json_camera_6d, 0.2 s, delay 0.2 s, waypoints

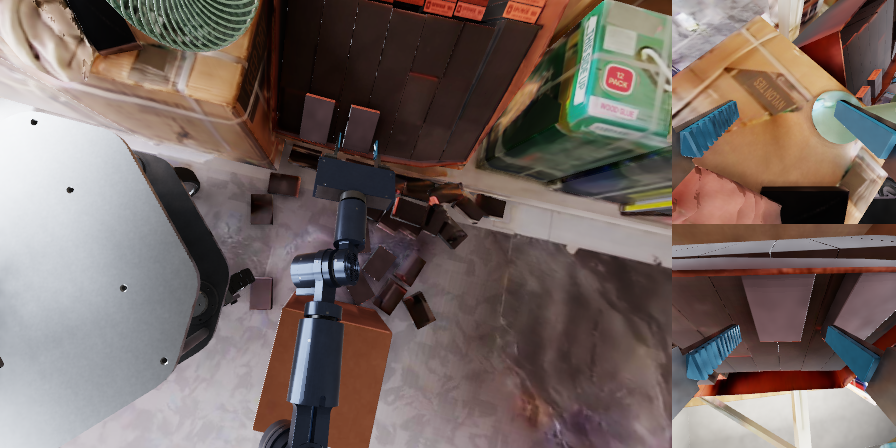R 50 -187 588, 10 -86 50, -98 -18 -10, 82. L -301 -506 336, 48 -21 85, 51 85 -8, 92. Camera 866, 4 -8 -100
{"right": {"position": [0.050, -0.187, 0.588], "rotation": [-0.177, 0.483, 0.858, -0.979, -0.177, -0.103], "gripper": 0.082}, "left": {"position": [-0.301, -0.506, 0.336], "rotation": [0.709, -0.474, -0.521, 0.515, 0.854, -0.077], "gripper": 0.092}}

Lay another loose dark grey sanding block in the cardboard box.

{"done": true}
